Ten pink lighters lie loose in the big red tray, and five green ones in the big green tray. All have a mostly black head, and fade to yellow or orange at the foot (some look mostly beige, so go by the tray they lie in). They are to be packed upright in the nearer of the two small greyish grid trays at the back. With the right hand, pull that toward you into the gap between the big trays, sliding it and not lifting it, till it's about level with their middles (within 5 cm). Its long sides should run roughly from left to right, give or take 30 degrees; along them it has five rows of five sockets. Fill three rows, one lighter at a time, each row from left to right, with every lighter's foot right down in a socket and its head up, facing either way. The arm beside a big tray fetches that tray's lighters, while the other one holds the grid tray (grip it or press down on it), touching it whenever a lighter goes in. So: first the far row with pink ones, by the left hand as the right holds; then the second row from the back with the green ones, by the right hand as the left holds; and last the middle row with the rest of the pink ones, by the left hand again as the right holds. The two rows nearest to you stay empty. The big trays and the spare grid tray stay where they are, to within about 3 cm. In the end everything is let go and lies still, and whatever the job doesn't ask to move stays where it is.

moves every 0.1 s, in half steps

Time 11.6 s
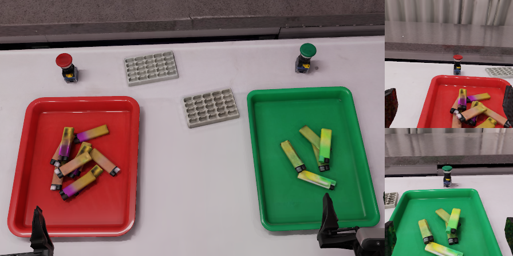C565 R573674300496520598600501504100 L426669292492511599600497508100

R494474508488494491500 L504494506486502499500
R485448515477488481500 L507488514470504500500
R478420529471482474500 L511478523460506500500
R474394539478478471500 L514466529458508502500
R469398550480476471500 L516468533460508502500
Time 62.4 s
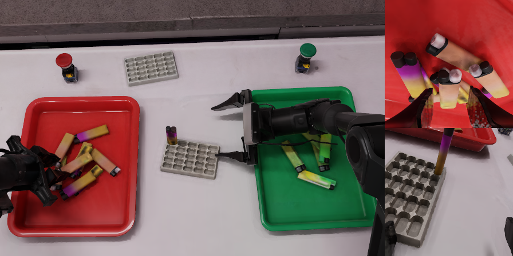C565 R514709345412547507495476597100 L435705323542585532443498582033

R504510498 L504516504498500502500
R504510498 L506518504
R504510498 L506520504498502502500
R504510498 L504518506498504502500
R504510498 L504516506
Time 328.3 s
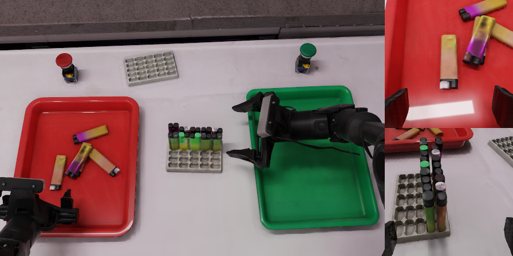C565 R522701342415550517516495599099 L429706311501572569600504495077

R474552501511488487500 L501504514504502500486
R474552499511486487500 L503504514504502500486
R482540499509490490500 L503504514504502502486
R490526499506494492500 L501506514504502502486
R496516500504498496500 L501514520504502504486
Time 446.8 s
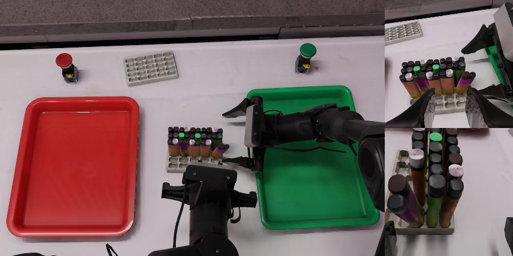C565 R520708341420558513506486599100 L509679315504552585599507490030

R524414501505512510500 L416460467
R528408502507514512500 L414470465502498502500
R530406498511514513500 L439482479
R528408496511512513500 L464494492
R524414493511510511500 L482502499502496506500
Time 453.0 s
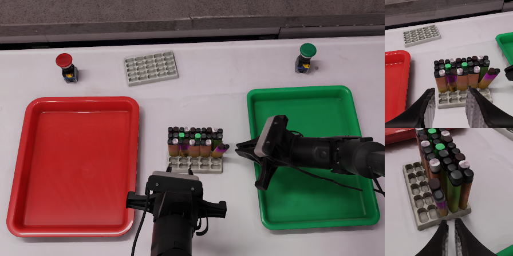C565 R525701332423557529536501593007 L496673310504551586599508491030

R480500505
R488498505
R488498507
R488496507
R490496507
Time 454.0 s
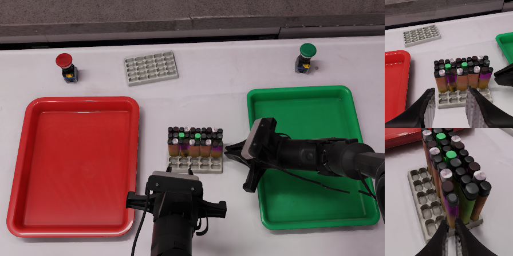C565 R520702331424558529536502593007 L496673310504551586599508491030

R499492514
R499492514
R499492514
R499492510
R500496506
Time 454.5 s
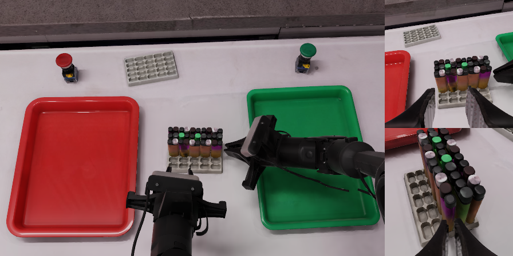C565 R520702333424558530537500593007 L496673310504551586599508491030

hold
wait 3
R512498499
R522500499
R530500498
R534498494
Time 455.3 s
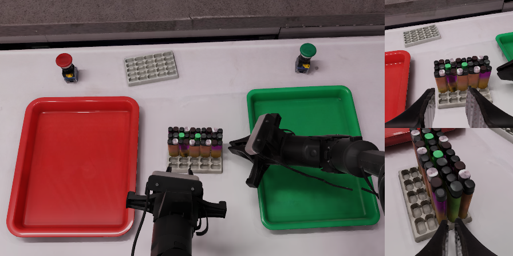C565 R523702334425558531538500592007 L496673310504551586599508491030

R535498490
R535498488
R545468484508504500500
R553438481516512501500
R564420473522518501500
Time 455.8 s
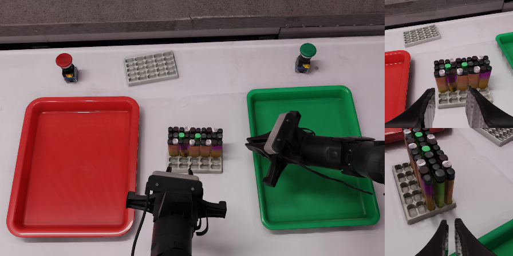C565 R530698334426557536541496591007 L496673310504551586599508491030

R568420470522522499500
R547452475514514499500
R523480481506506500500
R507500486
R503506488
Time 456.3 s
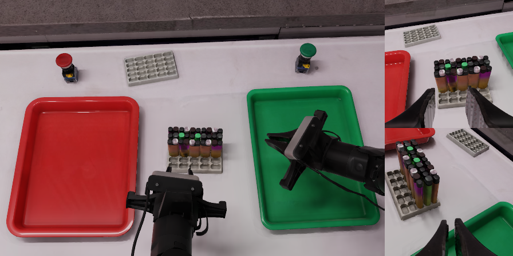C565 R539687332430552549550486586007 L496673310504551586599508491030

R501506490
R501506490
R500504492
R500502494
hold
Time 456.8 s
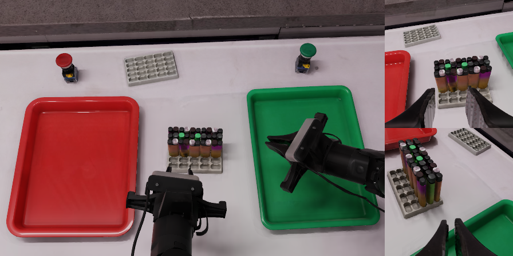C565 R539687330430552548550487586007 L496673310504551586599508491030

hold
hold
hold
R500502500500500500540
R500502500500500500540
R500500502500500500540
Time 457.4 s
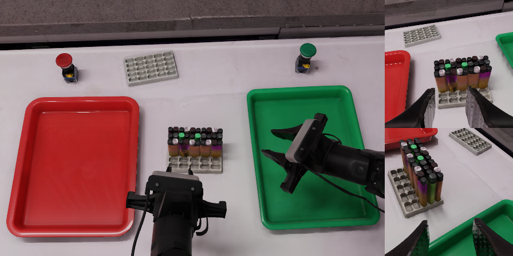C565 R539687330430552548549487586047 L496673310504551586599508491030

R500500502500500500540
R500500502500500500540
R500500502500500500531
R500500502500500500515
R500500502500500500505
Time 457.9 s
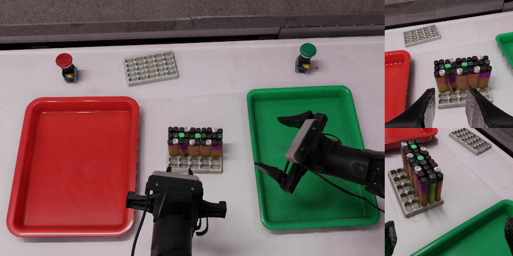C565 R539687330430552548549487586099 L496673310504551586599508491030

hold
hold
hold
hold
hold
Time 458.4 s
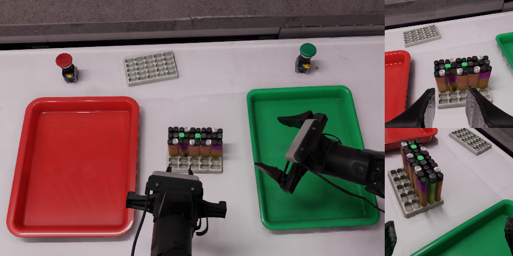C565 R539687330430552548549487586099 L496673310504551586599508491030

hold
hold
hold
hold
hold
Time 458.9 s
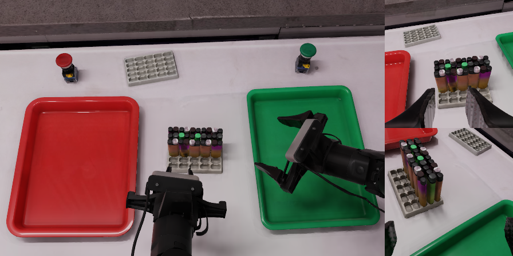C565 R539687330430552548549487586099 L496673310504551586599508491030

hold
hold
hold
hold
hold
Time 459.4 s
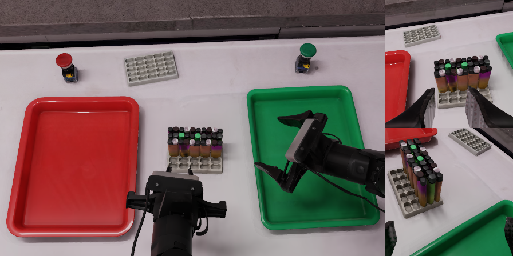C565 R539687330430552548549487586099 L496673310504551586599508491030

done
